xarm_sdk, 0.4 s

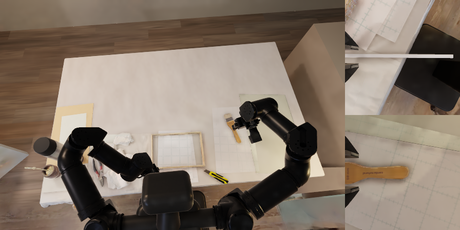R 429 -429 89, 8 1 -100, -20 98 -1, 43. L 200 85 30, -8 -4 -100, -44 90 -1, 21. Camera 63 -27 1184, 40 -2 -92, -8 -100 -1
right.set_servo_cartesian([429.1, -428.9, 88.8, -179.4, 4.3, -168.3])
right.set_gripper_position(342)
left.set_servo_cartesian([199.9, 85.1, 29.6, -179.7, -5.0, -153.8])
left.set_gripper_position(164)

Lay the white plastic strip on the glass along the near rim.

right.set_servo_cartesian([429.4, -429.1, 88.9, -179.5, 4.3, -168.3])
right.set_gripper_position(351)
left.set_servo_cartesian([201.3, 84.8, 25.8, -179.7, -4.9, -153.9])
left.set_gripper_position(158)
